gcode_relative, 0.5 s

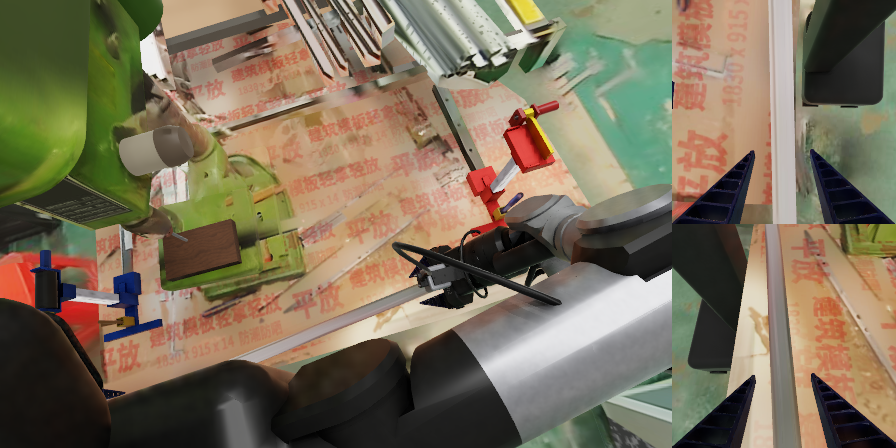R 129 -360 54, -1 70 -72, 100 0 -2, 58. L 96 318 61, 2 -42 -91, -100 -5 0, 57. Camera 74 -247 843, 31 1 -95, -31 -94 -11

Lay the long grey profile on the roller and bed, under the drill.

T1 G91 G1 X-3.2 Y3.5 Z-6.0 A0.7 B-0.6 C2.9 S57.9
T2 G91 G1 X0.0 Y0.0 Z0.0 A0.0 B0.0 C0.0 S58.0
